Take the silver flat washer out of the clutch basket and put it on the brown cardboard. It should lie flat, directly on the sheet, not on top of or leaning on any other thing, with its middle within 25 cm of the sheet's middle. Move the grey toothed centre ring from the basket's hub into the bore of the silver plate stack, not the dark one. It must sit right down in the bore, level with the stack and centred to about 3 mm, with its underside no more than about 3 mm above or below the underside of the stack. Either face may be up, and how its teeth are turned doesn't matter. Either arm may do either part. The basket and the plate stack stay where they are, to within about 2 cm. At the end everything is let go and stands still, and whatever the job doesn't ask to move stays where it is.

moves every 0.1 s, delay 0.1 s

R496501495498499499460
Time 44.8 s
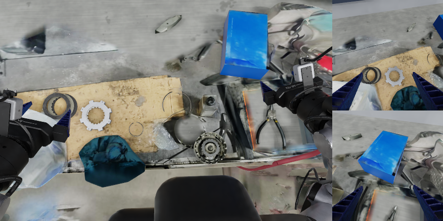C575 R587698329477560577596499530104e616697234 L428668298519558579598498478103e393639184

R492502491497498498460
R482503481494495496466
R475505473491493494485e519474502
R467506465488490492495e523463506
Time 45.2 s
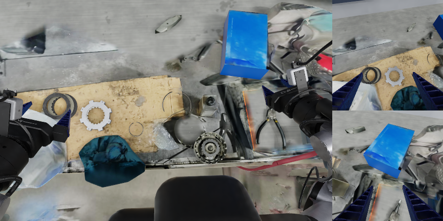C575 R580699321475567570594498535057e619692236 L428668298519558579598498478103e393639184

R464510457486489491500
R461509455486488490500
R460508455485488490500e505456531
R460508456485488490500e500451535
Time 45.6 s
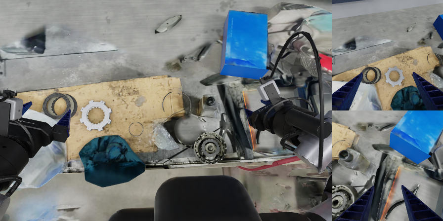C575 R563703303475584548587497550057e622679245 L428668298519558579598498478103e393639184

R462509456486488489500
R465511459484486489500
R466511463482485489500e465479548
R469517470486490490500e466483539
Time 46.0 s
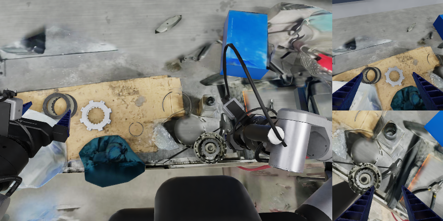C575 R548708285482596521575500566057e614668262 L428668298519558579598498478103e393639184

R471522474491493491500
R478525481493494493500
R485525489494495493500e478499515
R492519494495497495500e488491509
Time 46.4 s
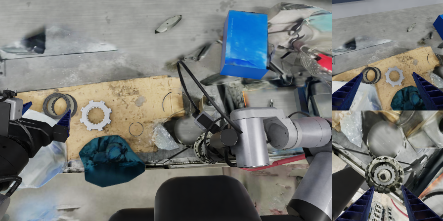C575 R539718278491599509569500572057e603666273 L428668298519558579598498478103e393639184

R495512498497498496500
R498506500
R499502500e500495501
Re502494500
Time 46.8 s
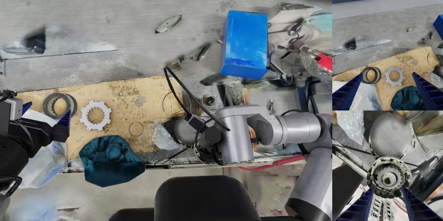C575 R537721277494600506568500573057e600665275 L428668298519558579598498478103e393639184

hold
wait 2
R500502501
R501504501
R501505501e506487498
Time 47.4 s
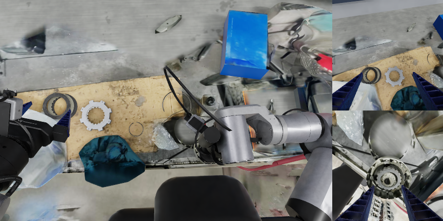C575 R537722277494600506568500573057e600663275 L428668298519558579598498478103e393639184

R501504500e507481498
R502503501
R501504500
R501505500e504489498
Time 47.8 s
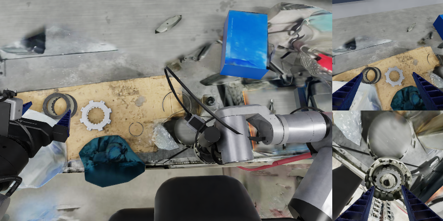C575 R538723277494600506568500573057e602658275 L428668298519558579598498478103e393639184

R501504500e504485498
R502503500
R501505500
R501506500
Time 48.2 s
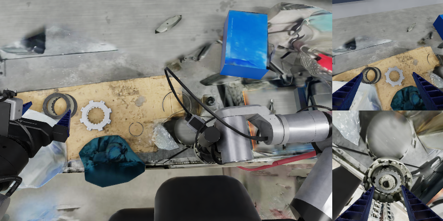C575 R538725278494600506568500573057e602655274 L428668298519558579598498478103e393639184

R501504499e502492499
R500503499e502490499
R500504500
R500505500
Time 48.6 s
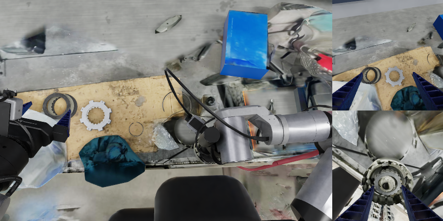C575 R538726278494600506568500573057e603654274 L428668298519558579598498478103e393639184

R500505500
R500506499
R500500500
hold
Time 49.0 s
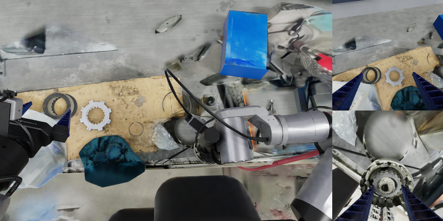C575 R538727278494600506568500573057e603655274 L428668298519558579598498478103e393639184

hold
hold
R500500500500500500488
R500501500500500500488
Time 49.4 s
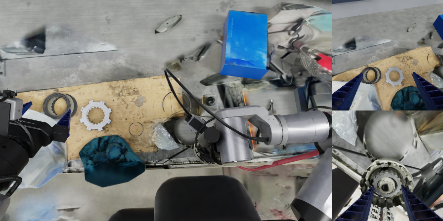C575 R538727278494600506568500573053e603654274 L428668298519558579598498478103e393639184

R500501500500500500492
R500500500500500500492
R500500500500500500492
hold
R500494500
R500486500
R498469502
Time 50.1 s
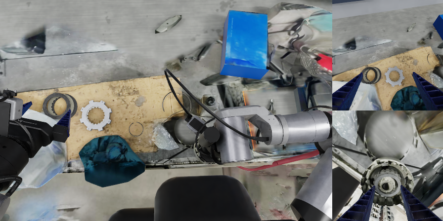C575 R538725277494600505568500573053e602652275 L428668298519558579598498478103e393639184

R496457504
R475460517503499501490
R457468527504499501490e458476518
R446484531503498500490e447482520
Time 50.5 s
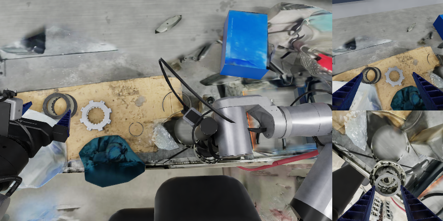C575 R530710283494600507567499574053e593646278 L428668298519558579598498478103e393639184

R444497535503498500490
R442504534503498500490
R443504534503498500490
R443507534503497500490
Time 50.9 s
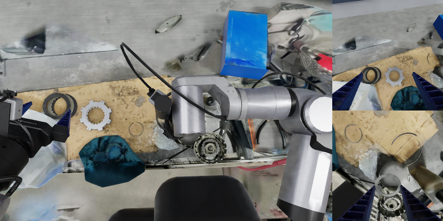C575 R506711298494599512564495577053e571644284 L428668298519558579598498478103e393639184

R444511535504498500490
R452520531e448506495
R459527529501500500490e453511492
R477531522
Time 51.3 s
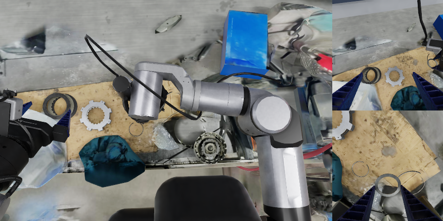C575 R486719311493599516561492579053e551647284 L428668298519558579598498478103e393639184

R490532513
R498525506
R499517502
R499508501
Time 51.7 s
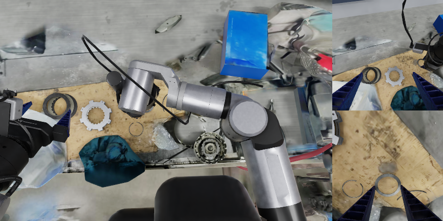C575 R484728316494599516562491578053e544652283 L428668298519558579598498478103e393639184

R499503499
R499500498
R499500498
hold
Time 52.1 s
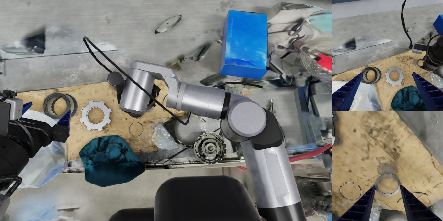C575 R484729315494599516562491578053e544653283 L428668298519558579598498478103e393639184

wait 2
R499502499
R499504500
R500505500
R500506499
R500506499
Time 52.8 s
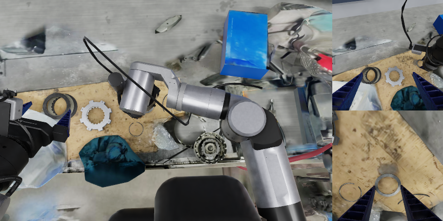C575 R484731315493599516562492578053e544654283 L428668298519558579598498478103e393639184

R499506499
R499505499
R500505500
R500506500
